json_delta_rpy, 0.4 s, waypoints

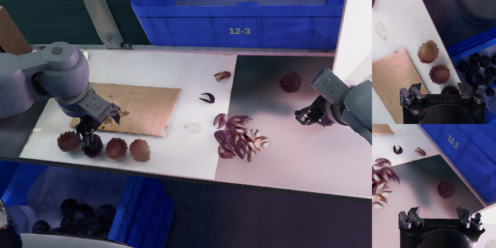R 585 -246 89, 63 31 -72, 70 -63 34, 77. L 454 242 111, 15 10 -98, -86 50 -8, 80. Camera -5 -186 858, 54 25 -81, 15 -97 -20

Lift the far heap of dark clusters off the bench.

{"right": {"position": {"x": 62.0, "y": 17.7, "z": -35.8}, "rotation": {"roll": 19.1, "pitch": -1.7, "yaw": -19.7}, "grip": 0.75}, "left": {"position": {"x": 0.1, "y": 0.2, "z": 0.1}, "rotation": {"roll": 0.0, "pitch": 0.0, "yaw": -0.1}, "grip": 0.80}}
